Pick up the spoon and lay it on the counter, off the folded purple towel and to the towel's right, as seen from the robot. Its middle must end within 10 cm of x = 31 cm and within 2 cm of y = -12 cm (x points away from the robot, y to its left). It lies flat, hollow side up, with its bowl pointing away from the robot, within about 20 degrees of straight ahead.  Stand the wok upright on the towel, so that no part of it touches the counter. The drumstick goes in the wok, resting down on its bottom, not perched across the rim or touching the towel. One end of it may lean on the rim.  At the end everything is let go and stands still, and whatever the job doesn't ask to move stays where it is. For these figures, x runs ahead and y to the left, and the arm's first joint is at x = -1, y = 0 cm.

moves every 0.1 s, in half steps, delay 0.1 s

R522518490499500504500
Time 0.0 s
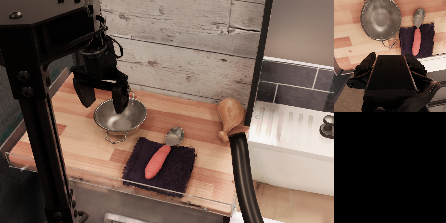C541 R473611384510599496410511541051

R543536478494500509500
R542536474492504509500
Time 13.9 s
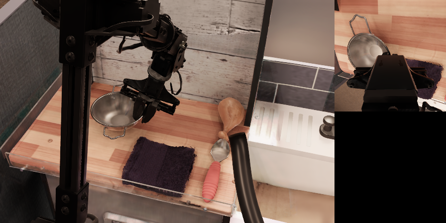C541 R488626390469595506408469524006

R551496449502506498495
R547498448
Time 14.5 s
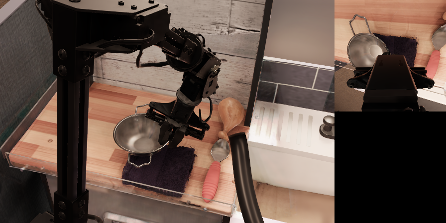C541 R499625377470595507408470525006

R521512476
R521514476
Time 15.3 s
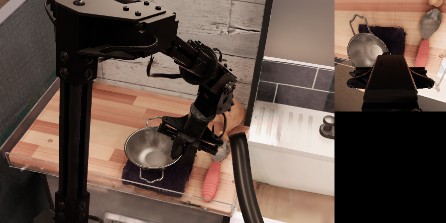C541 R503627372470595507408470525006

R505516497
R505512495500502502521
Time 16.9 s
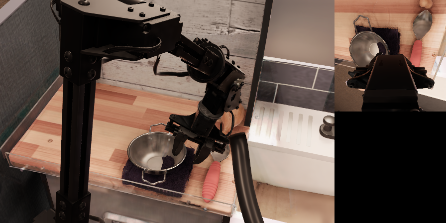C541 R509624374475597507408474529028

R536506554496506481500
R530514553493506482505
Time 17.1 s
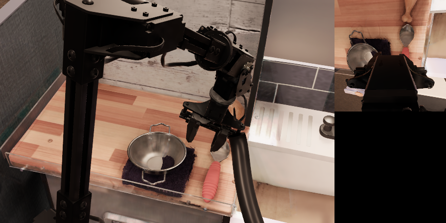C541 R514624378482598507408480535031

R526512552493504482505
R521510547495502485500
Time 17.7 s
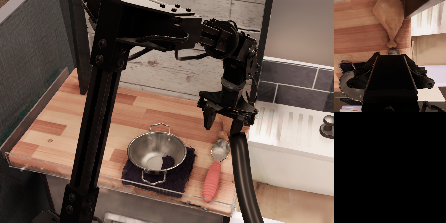C541 R522627387495600503409494542035

R504502523497498493500
R500502520495500495500
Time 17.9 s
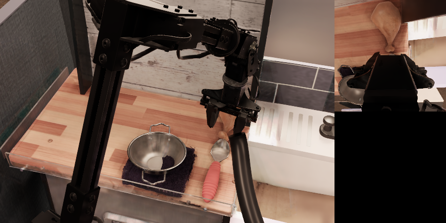C541 R523627389496600503409495542035

R498502520495500495500
R500502520
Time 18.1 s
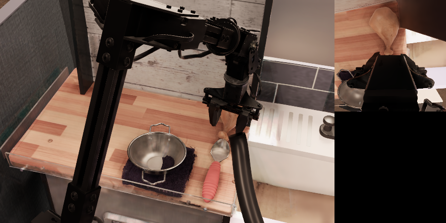C541 R524627390498600502410498543035

R498502518496500497500
R497500514
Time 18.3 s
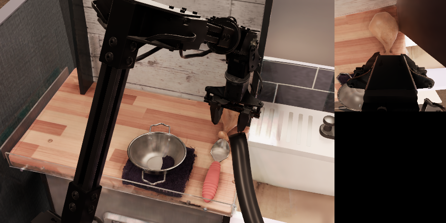C541 R525628391499600502410499544035

R492498509
R491498506
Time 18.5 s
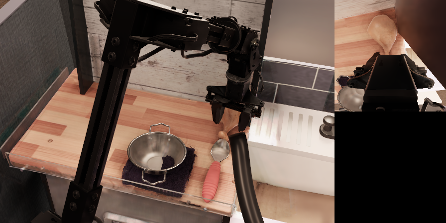C541 R526628392499600502410499544035

R491498506
R491498506
R491498506
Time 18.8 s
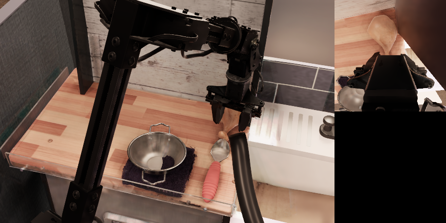C541 R525628392499600501410499544035

R493496507
R495498503
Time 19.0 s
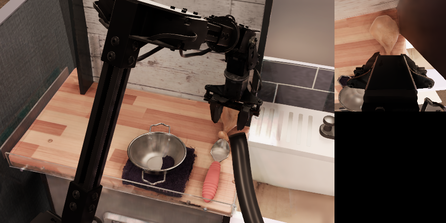C541 R525628392499600501410499544035

hold
hold
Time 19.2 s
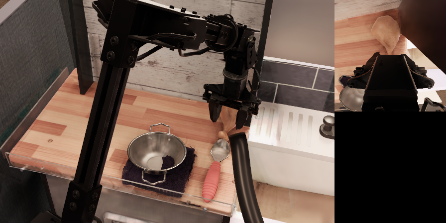C541 R524628393500600501410499543035

hold
R500520498
R500536500
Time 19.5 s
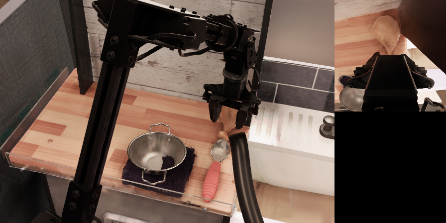C541 R524628392499600500410499543035

R498540500500498498500
R496536497
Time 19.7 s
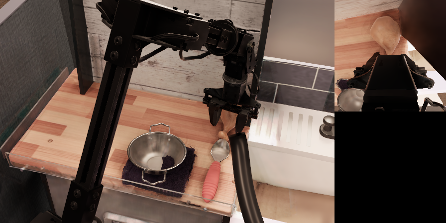C541 R525632393500600500410500543035

R496526497
R498522498
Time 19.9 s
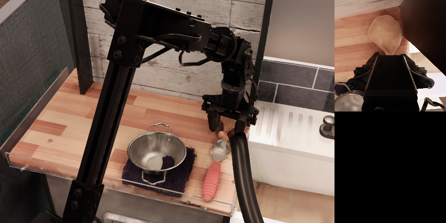C541 R524635393500600500410500543035

R500514498498500500465
R500508500498500500465
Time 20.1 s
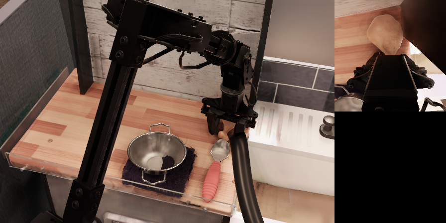C541 R524636392500600500410500543022

R500502500500500500479
R498502500500500500484
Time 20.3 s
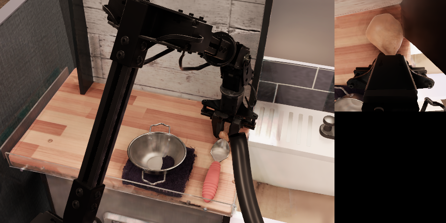C541 R524636392500600499410500543017

R498504500500500500484
R500504500502500500484
R500476502
R502450502
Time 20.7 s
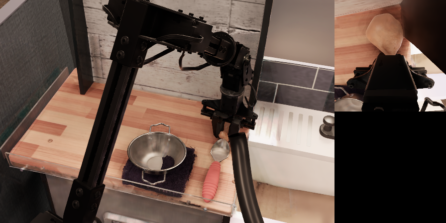C541 R524636392500600499410500543017

R502442502
R505436507505500497490
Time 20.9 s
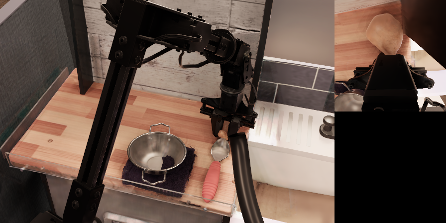C541 R524632392499600498410500543017

R503458505
R501480504
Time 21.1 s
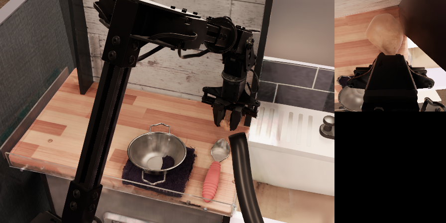C541 R524628392500600499410500543017

R502490502
R500490502
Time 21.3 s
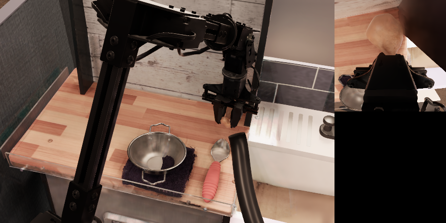C541 R524628392500600499410500543017

R500490502
R502490502
R502494500
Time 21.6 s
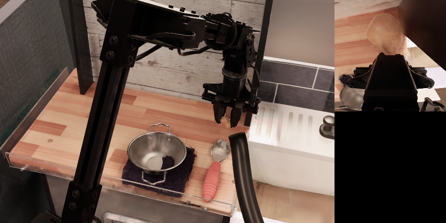C541 R524627392500600499410500543017

R500496500
hold
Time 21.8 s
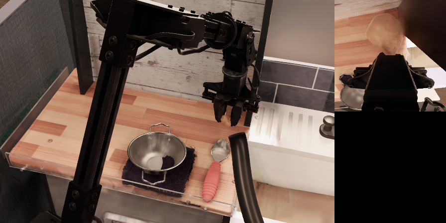C541 R524626393500600499410501543017

hold
hold
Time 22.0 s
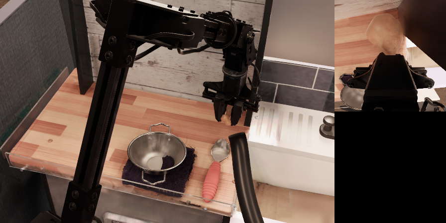C541 R524626393500600499410501543017

hold
R480488480491488504490
R461474460480478508490
R473478472487484504490
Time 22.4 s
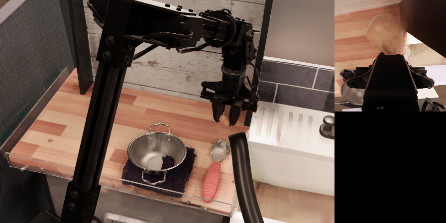C541 R521624389497600493407500537017

R471480472487480504490
R458478455478472506490
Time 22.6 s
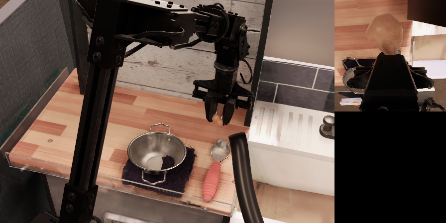C541 R518622386496599488405500532017

R471484472487482504490
R471488474487480502490
